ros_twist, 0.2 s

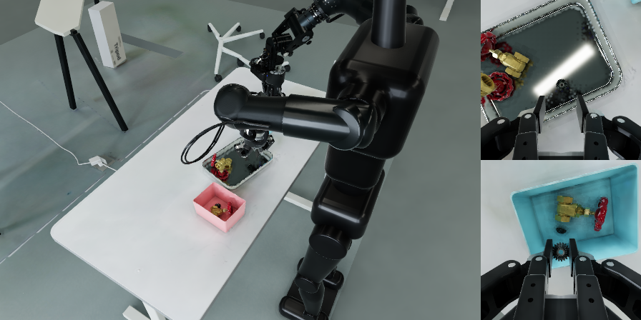R 391 -248 98, 5 7 -100, 85 -52 0, 20. L 332 28 82, 24 -20 -95, -65 -76 0, 39. Camera -94 826 956, 36 -61 -70, -87 -49 -2

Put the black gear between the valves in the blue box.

right_twist: {linear: {x: -0.001, y: -0.002, z: -0.001}, angular: {x: 0.00, y: 0.00, z: 0.00}}
right_gripper: {position: 0.000}
left_twist: {linear: {x: 0.025, y: -0.019, z: -0.093}, angular: {x: 0.00, y: -0.01, z: 0.00}}
left_gripper: {position: 0.040}
